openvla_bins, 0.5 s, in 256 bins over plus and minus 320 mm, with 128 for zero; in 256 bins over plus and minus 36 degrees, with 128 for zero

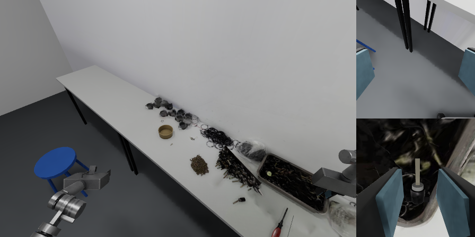R 690 358 736, 0 75 66, 92 26 -29, 30. L -397 278 784, -1 4 100, 100 0 1, 82. Base. Camera 835, 0 -75 -66

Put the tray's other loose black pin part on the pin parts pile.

127 128 131 129 127 128 95 128 128 128 128 128 128 255 128 128 128
